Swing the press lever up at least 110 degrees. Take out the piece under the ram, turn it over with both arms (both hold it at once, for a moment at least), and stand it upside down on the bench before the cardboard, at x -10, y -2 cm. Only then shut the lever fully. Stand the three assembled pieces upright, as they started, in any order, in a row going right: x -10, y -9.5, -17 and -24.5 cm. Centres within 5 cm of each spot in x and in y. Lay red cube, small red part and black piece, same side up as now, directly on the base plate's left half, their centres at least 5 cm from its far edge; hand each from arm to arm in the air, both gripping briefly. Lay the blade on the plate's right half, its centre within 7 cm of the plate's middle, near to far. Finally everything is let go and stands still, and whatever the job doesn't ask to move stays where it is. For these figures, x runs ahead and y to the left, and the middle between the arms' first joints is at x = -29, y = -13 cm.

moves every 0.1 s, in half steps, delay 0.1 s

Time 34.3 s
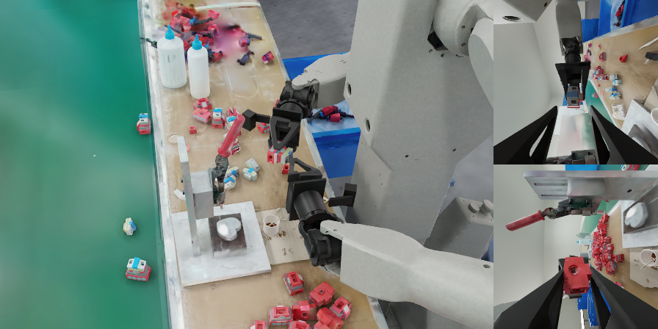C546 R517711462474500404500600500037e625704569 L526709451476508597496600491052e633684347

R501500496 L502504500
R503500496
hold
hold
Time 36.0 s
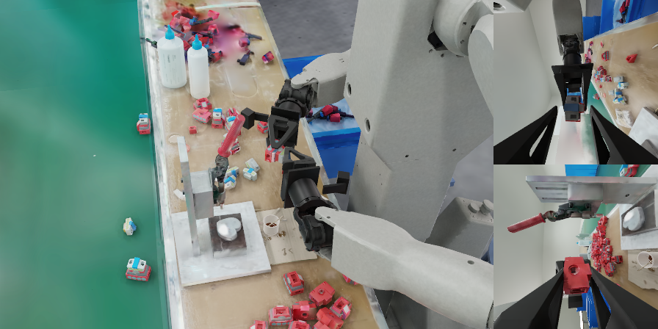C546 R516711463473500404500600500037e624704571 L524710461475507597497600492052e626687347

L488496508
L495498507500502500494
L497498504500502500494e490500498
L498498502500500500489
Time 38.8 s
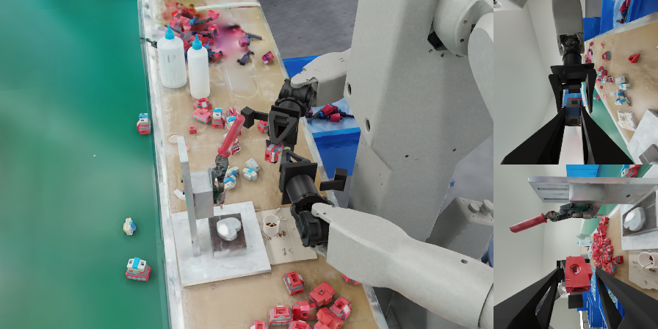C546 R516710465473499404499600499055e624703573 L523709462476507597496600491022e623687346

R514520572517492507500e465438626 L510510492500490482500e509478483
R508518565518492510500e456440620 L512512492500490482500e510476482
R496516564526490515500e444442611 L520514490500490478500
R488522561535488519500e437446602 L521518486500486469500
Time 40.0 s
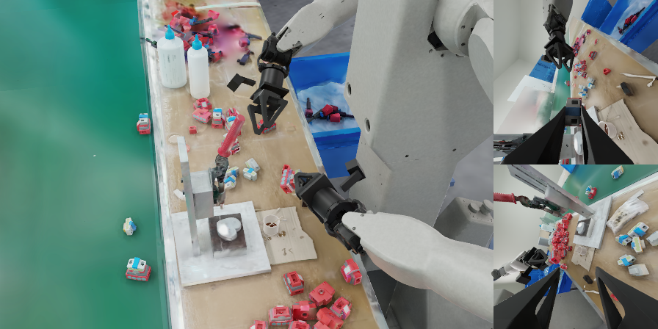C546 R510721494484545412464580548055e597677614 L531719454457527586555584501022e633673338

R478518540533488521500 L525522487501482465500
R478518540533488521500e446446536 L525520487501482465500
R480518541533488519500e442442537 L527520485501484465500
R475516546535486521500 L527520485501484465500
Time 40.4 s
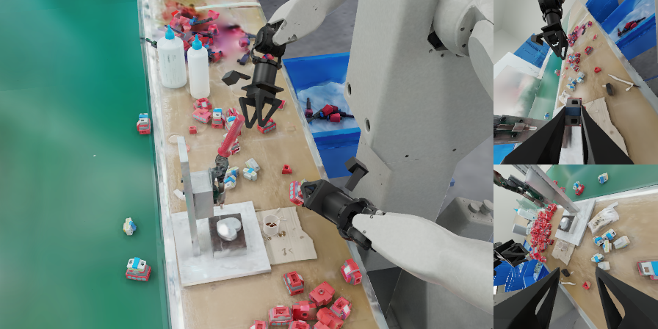C546 R505725502483562423450562561055e588669621 L535723450454538580573567510022e635668336

R473514544533488521500 L525520485501484465500
R478516540533488521500 L527520487501484465500
R482518539533488519500e455456520 L525518487501484465500e515488499
R480518539533488519500e454454517 L527520487503484466500e516490501
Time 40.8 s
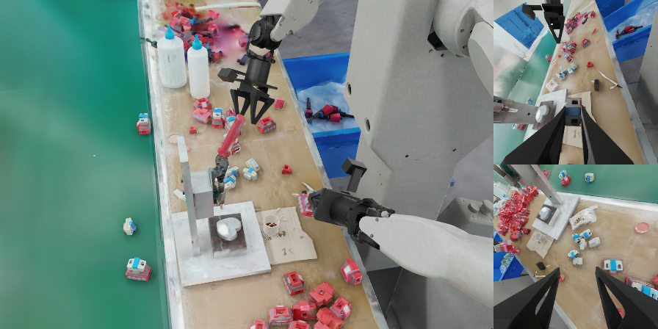C546 R500728511478576438437537568055e579660626 L539728447455549575586547520022e637664334

R471514543533486521500 L527520489503482466500
R470514541532488523500 L529520489501482464500
R471534531529490518500 L529520489501484464500
R473552521528490516500e483532484 L525520487501484465500
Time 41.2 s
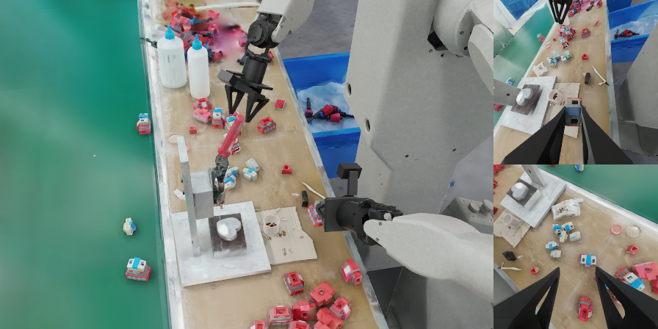C546 R496733520471585455427511567055e572655627 L544732444460559570591524533022e639662334

R471550502513496509500e488544479 L523530484500484467500
R469542490503500507500 L525538487502484468500
R478522490 L518544493502490478500
R492504490 L507544497500496490500
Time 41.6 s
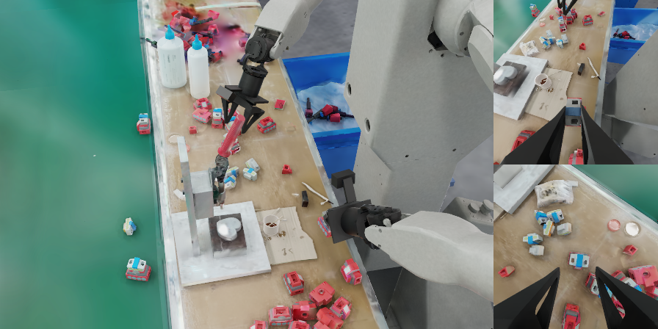C546 R492743521468587462425501566055e570661625 L548737441467567566590503542022e640662335

R501498494e485490503 L502536500
Re481486504 L504528503
R494494501 L498522500500498498500
R489492502 L498516502
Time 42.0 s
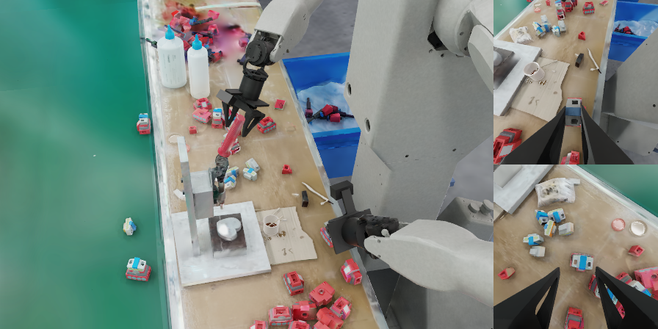C546 R492744520469587462425502566055e569661624 L549745440468569565590500544022e641666337

L498514502
R505504497 L500514502
R504504499e483486505 L500516502
Re481484504 L500514502
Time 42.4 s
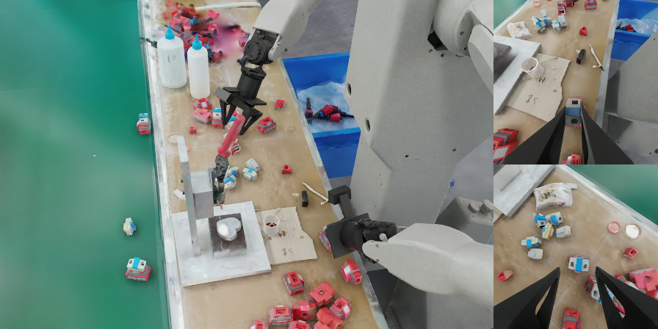C546 R492743520468587462425501566055e569661624 L549748440468569565590499544022e642668339

R491494504 L500510502
R491494502 L500504502500500500522
R504504499 L500500502502500500522
R506506499 L500500502502500500514
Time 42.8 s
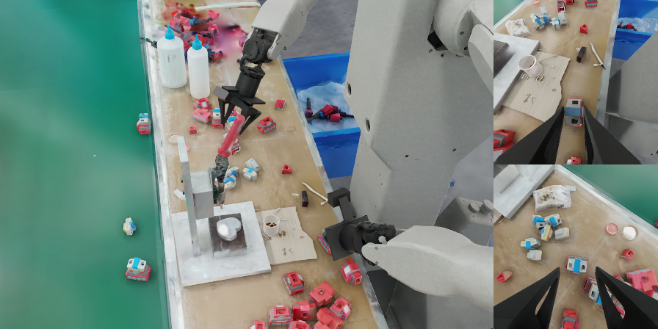C546 R491742520467586462425501566055e567659625 L549749440468569565590499544036e642669339

R504502499
hold
hold
hold
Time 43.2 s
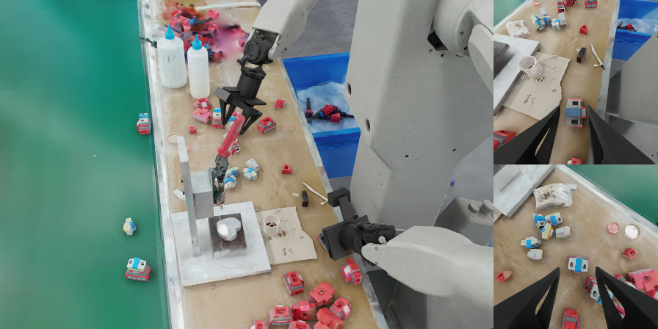C546 R491743520468587462425501566055e567660625 L549749440468568565590500544043e642668339

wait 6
R496510499500512498500 L503480494
R494522497502526498500 L507462487
R498530487500520498500 L499442484502500502500
R506534481496510497500 L493434482503498505500
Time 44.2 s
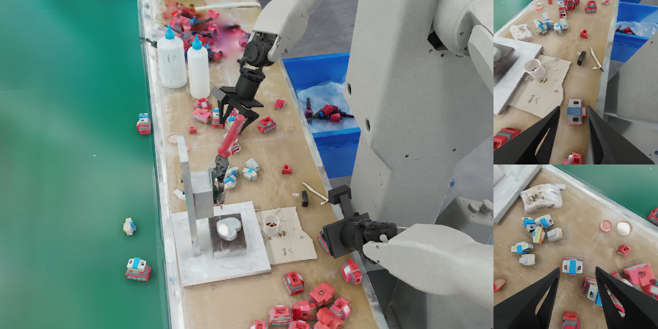C546 R489744521463587467432499573055e568663623 L549745439468568566589499545043e641665337

R502532490e498520487 L488434487505498505500
R499516496500502500494e489504496 L483438493507498503506
R492500498500500500494 L473440495511496506506
R485490503500502502489 L466438497511496508500
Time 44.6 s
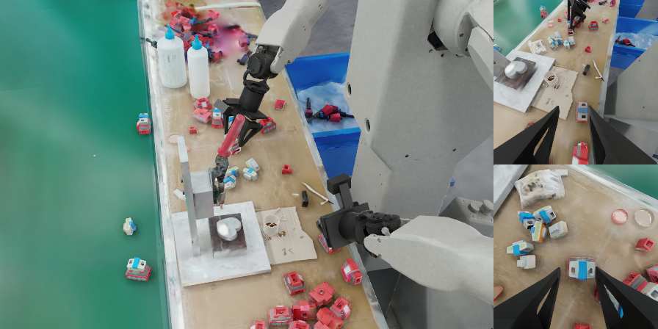C546 R491751519465588467434502575051e569668621 L544732436463563569588500547047e638656331

R493496503500502502489 L468438498511496506505
R500500500500500500489 L466436497511496508505
R502500500500500500489e487488504 L464438497511496508500e492482490
R500500500500500500489e485486505 L468440498511496506500e495486493
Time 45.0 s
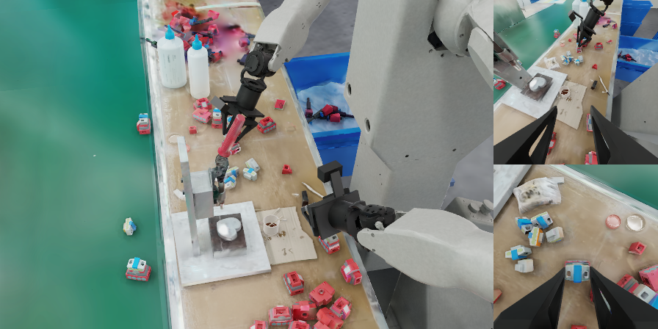C546 R489749519463587467435501576037e568668621 L536719435457555572586501551053e636651328

R498498502500498500489 L467438500513494507500
R496500501500500500494 L471438502513496507500
R502502500500500500494 L467440500511496508507
R500502500500500500494 L464438497511496508507
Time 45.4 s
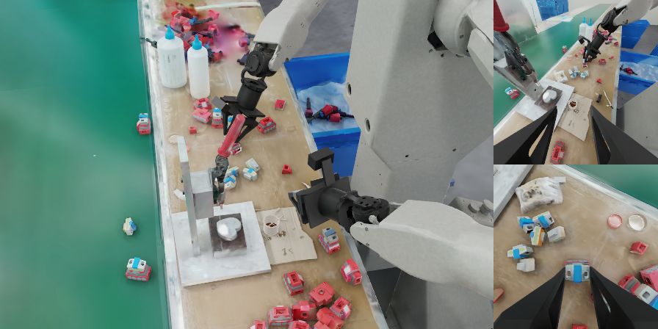C546 R490749519464587467435502576037e567666621 L528706434452546575584501554054e634649327

R500500500500500500505 L464438497511494506500
L464436499511496508505
Re487488504 L464436499513496509505
Re485488503 L460434496513494509500
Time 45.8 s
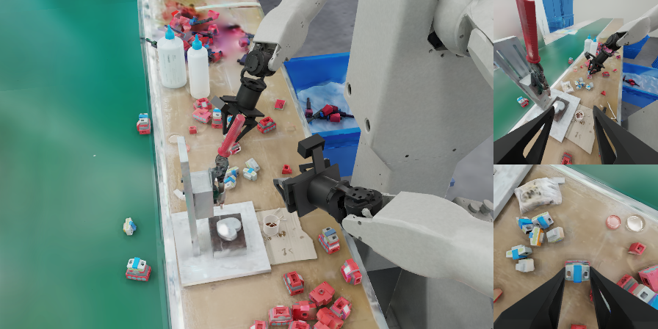C546 R490749519463587467435501576037e567666621 L521694433447537576582500557062e633649326

R496498501 L460432498512494511500
L461432501512496511500e500536512
L462432499513496509500e497540514
L474456497507496505500
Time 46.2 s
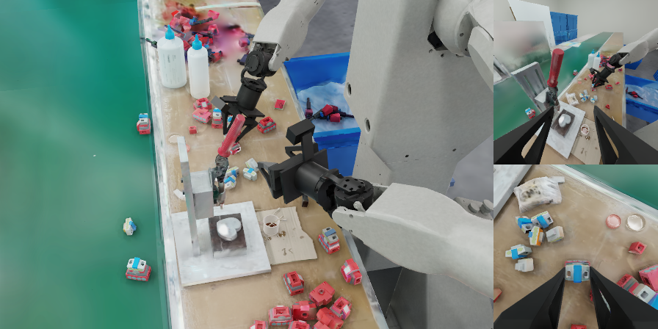C546 R490749519463587467435501576037e565665622 L513682433442527577580500560063e632653327

L477466504505496505507
L474464509505498505507
L468456508507498507500
Re489490502 L471462502505496507500
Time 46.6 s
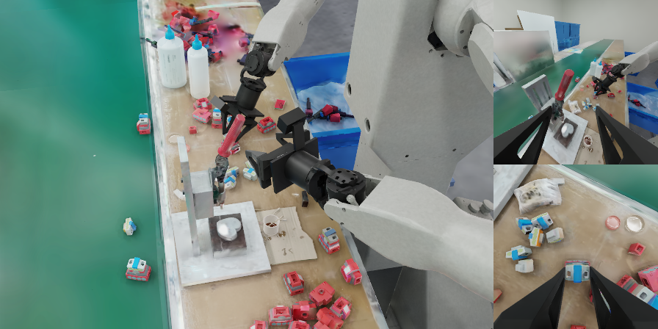C546 R489749519463587467435501576037e565665622 L508675434440522577579499562069e630658329

Re489490504 L477472502503496505500
R497496504 L487484502
L490492508
L490498510
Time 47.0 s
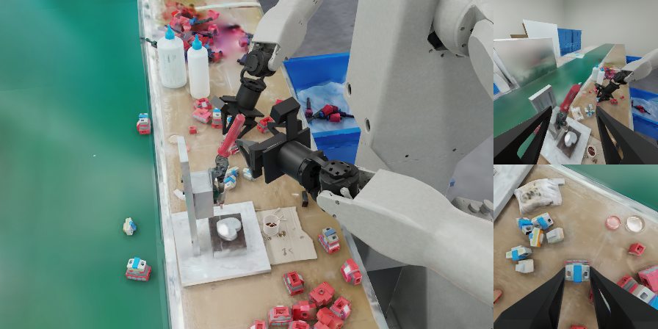C546 R489749519463587467435501576037e564664622 L504670434438518577578500563070e627663331

L487496512
L486498509
L486498509
L488498508
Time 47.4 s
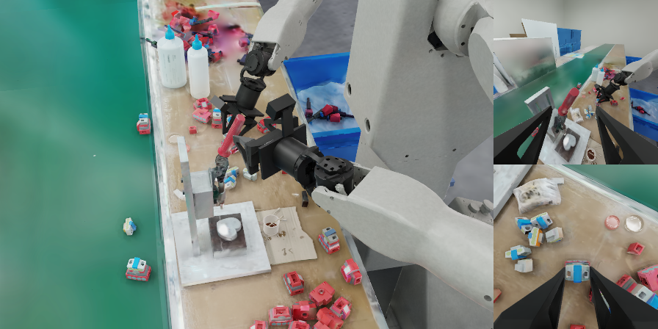C546 R489749519463587467435501576037e564663622 L503670437439518577578499563070e625667332

L491496502
L494498499
hold
hold
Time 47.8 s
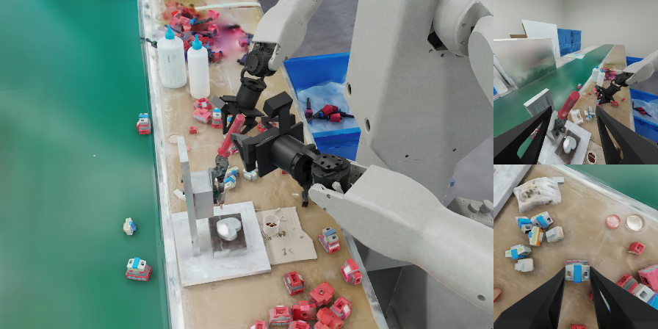C546 R489749519463587467435501576037e564663622 L502669438438518577578500563070e623669333

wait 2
R498478500 L489502512502500500500
R498454500 L481504525
R500434498 L469500533
R498426500 L464496536
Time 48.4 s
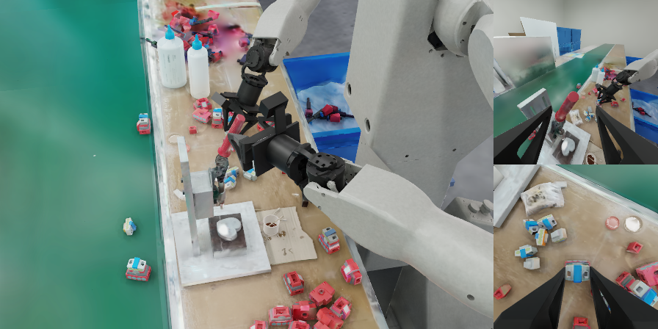C546 R490744519464587467435502576037e563660624 L500672441439518577578499562070e621674336

R505428497502496500500 L462496535
R523448478502484500500 L469494533
R536466460502476500500 L472494527
R545486450500474500500 L502496519
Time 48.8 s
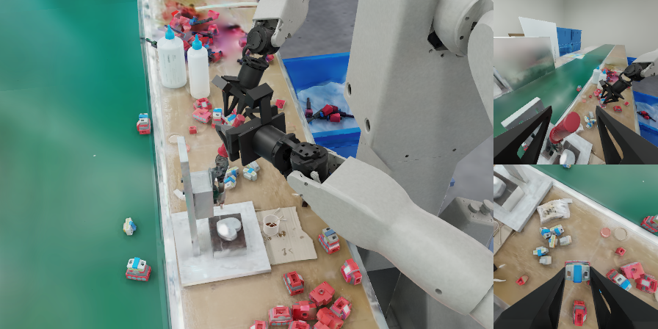C546 R492732517465587466430500572037e561654626 L494672448438518577578499563070e614684342

R550498444498474500500 L531500510
R545500446498476500500 L561516512
R541496449498476500500e484522487 L574528517
R523494464500484502500e482510490 L557524513e549486497
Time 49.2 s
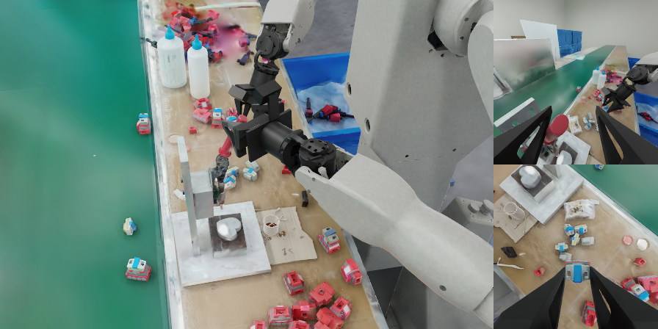C546 R502732507473587460419501558037e560658624 L499673450437516576577501564070e617684343

R519492465500484502500 L554532515e549488501
R520492459499480504500 L558542515
R524494462498484502500 L548534514
R532498461498484500500 L548546514501504494500
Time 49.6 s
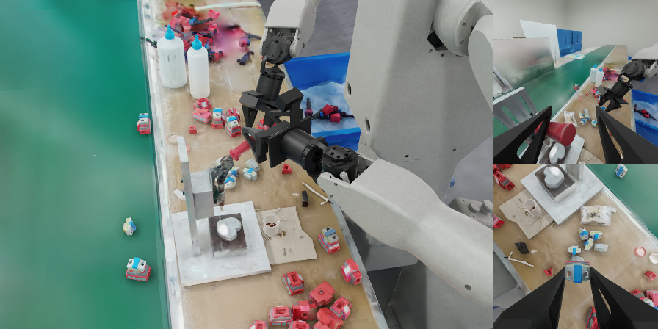C546 R507731500477587456412501547037e557660622 L508679452436516575577501564070e626681342

R533498458500480500500e477520483 L545552511
R523496464500484500500e474512487 L533542507
R522492460500482502500 L531556508
R523490456499478504500 L526564505
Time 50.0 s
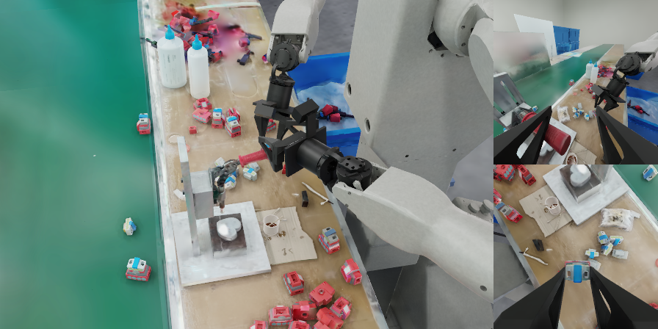C546 R515732494484588454407502536037e555664620 L515687454438516577578500563070e632679342

R521494463498484502500 L518552501
R530496461498484500500 L512560500
R532498459500480502500e468518477 L506564501e520520524
R526496462498484500500e465512481 L502552498e518518522
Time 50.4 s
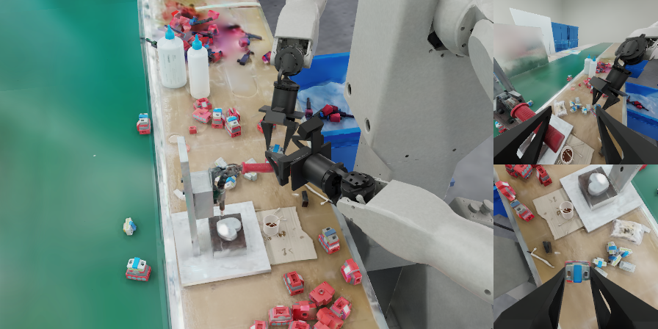C546 R520732487489587453403501524037e552667617 L518698455438517577578500562070e635679344

R523490458498482502500 L496558497
R521490453499480504500 L489564496
R520494461500484502500 L489550494
R533496458498482500500e463516472 L477548491
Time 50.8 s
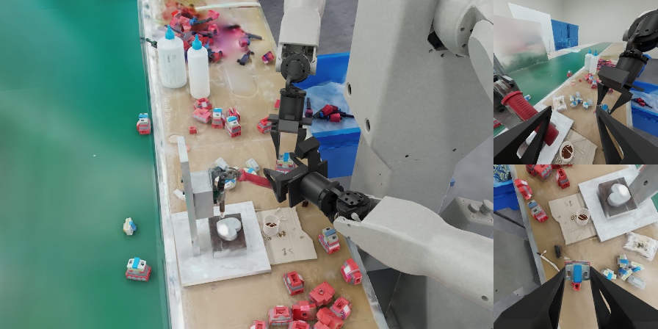C546 R526732480495587451401501512037e546671612 L518710454438517577578499563070e637683348

R536498454500478502500e454516466 L469548492
R537494444499472504500 L462546486
R533488435495472503500 L463536489
R536492440498474502500 L473522493
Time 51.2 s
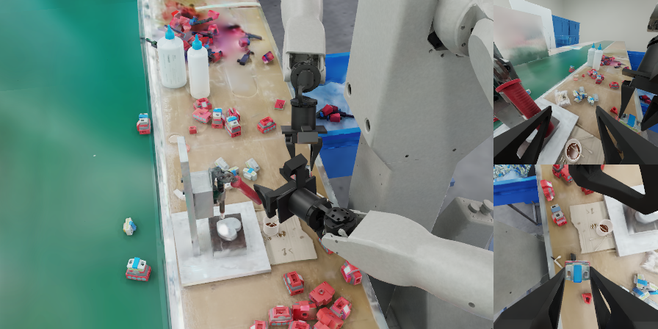C546 R535732472504587451400502495037e538674606 L512719452438518577578499563070e635688352

R537496444500474502500e418502441 L475520493
R535516444499474504500e425510434 L485512495
R530530441497474504500e438520431 L491506496
R519524453497482504500 L495506495
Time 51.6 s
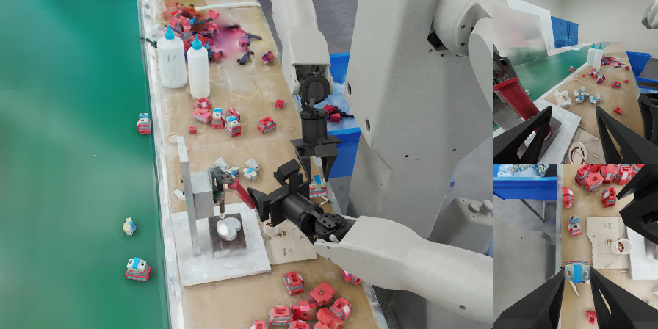C546 R544735463513587452402503479037e528676597 L510721453440516578579499561070e633690353

R501524476497494504500 L495506495
R499534494 L497506495
R500540500 L497506495
R500532498 L497506495
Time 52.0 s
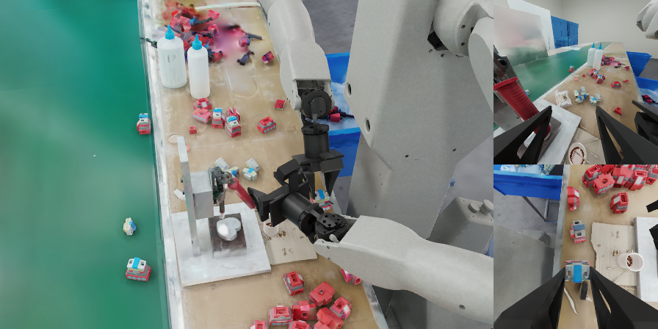C546 R544741459514587452403501474037e524679592 L510721453440516578579499561070e633690353

R505524495 L497506495
R507518495e517518495 L497506495
R507514495e519518498 L497506495
R511516498 L497506495
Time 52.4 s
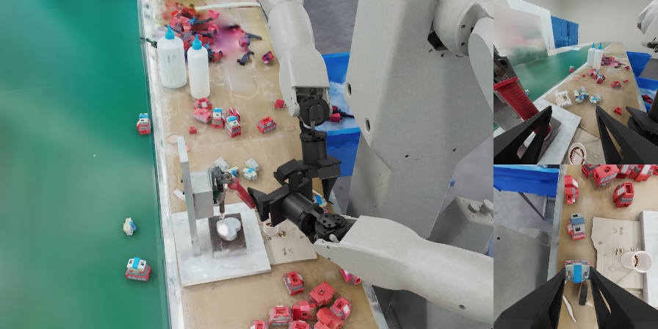C546 R544745459513587452403501474037e526680591 L510721453440516578579499561070e633690353

R505516497 L497506495
R503516494 L497506495
R505510495 L497506495
R509506496500498500516 L497506495
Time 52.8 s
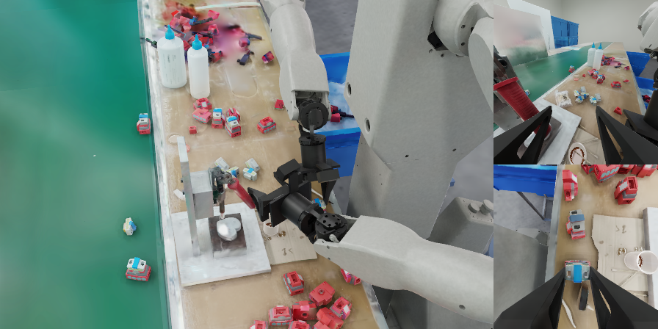C546 R544748459513587452403501474037e527682591 L510721453440516578579499561070e633690353

R507502497500498500516e511510498 L497506495
R505500495500500500511e511510498 L497506495
R507500497 L497506495
R504500499 L497506495
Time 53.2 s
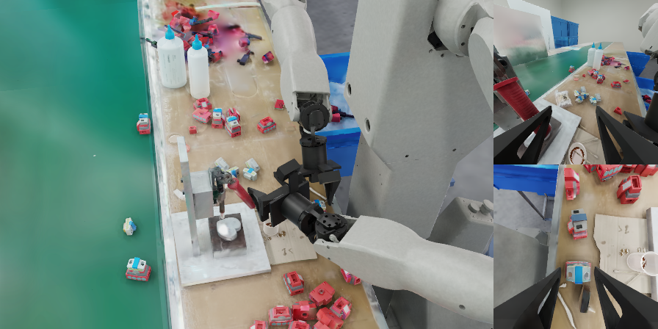C546 R544749459513587452404500474052e528683591 L510721453440516578579499561070e633690353

L497506495
L497506495
L497506495
L497506495
L497506495
